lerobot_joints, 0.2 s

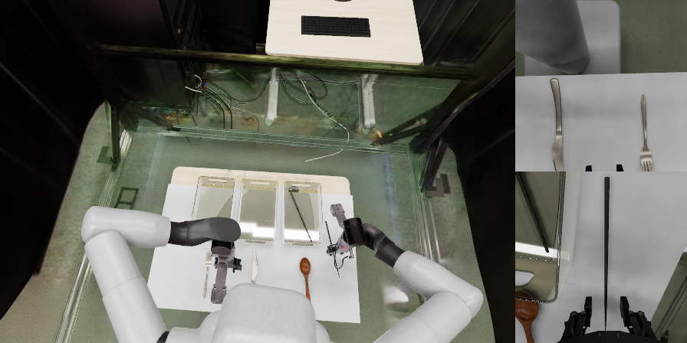R joints 65 53 -101 -90 123 47 -41, 362 -271 53, 0 0 -100, 21 -98 0, 35. L joints -93 37 127 -113 10 -12 -58, 250 130 134, -17 0 -99, -2 100 0, 31. Camera 46 20 1292, 46 3 -89, 9 -100 1
{"right_j1.pos": 64.8, "right_j2.pos": 52.8, "right_j3.pos": -101.4, "right_j4.pos": -89.9, "right_j5.pos": 122.5, "right_j6.pos": 47.0, "right_j7.pos": -40.9, "right_grip.pos": 50, "left_j1.pos": -93.0, "left_j2.pos": 36.7, "left_j3.pos": 127.0, "left_j4.pos": -113.5, "left_j5.pos": 9.6, "left_j6.pos": -12.1, "left_j7.pos": -57.9, "left_grip.pos": 44}

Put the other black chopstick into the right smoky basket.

{"right_j1.pos": 62.9, "right_j2.pos": 51.1, "right_j3.pos": -101.9, "right_j4.pos": -87.1, "right_j5.pos": 119.2, "right_j6.pos": 46.0, "right_j7.pos": -37.8, "right_grip.pos": 51, "left_j1.pos": -93.0, "left_j2.pos": 36.7, "left_j3.pos": 127.0, "left_j4.pos": -113.5, "left_j5.pos": 9.6, "left_j6.pos": -12.1, "left_j7.pos": -57.9, "left_grip.pos": 45}
